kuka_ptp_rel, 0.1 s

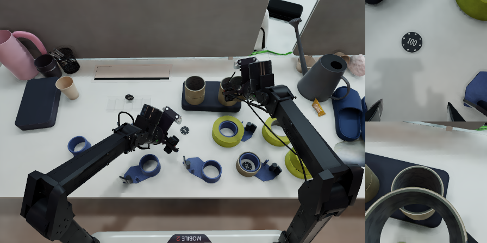R joints 13 105 97 -33 2 0, 517 -194 211, 71 14 -69, 19 -98 1, 85. L joints -30 98 73 -29 7 12, 375 65 108, 40 -39 -83, -69 -72 1, 60. Camera -8 -1 849, 51 2 -86, 0 -100 -2

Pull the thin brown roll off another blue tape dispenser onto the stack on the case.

R: PTP_REL {A1 0.18, A2 -0.14, A3 -0.22, A4 -0.01, A5 0.00, A6 0.01}
R: GRIP(70.4)
L: PTP_REL {A1 -0.93, A2 2.68, A3 4.14, A4 -2.34, A5 -1.78, A6 -2.53}
L: GRIP(61.6)
